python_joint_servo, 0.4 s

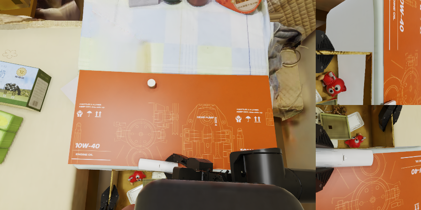R joints -17 -52 70 -156 -36 71 -5, 114 3 25, 4 54 -84, 100 -7 0, 36. L joints 77 33 -21 -109 11 -28 31, 20 214 -62, 72 -3 -70, -3 -100 1, 4. Camera 155 46 776, 24 1 -97, 3 -100 0
right.servo_j([-0.288, -0.911, 1.222, -2.725, -0.631, 1.243, -0.086])
right.gripper.move(0.036)
left.servo_j([1.339, 0.576, -0.361, -1.910, 0.190, -0.491, 0.544])
left.gripper.move(0.004)

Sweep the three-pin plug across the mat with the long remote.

right.servo_j([-0.354, -0.890, 1.091, -2.777, -0.859, 1.336, -0.144])
right.gripper.move(0.000)
left.gripper.move(0.000)
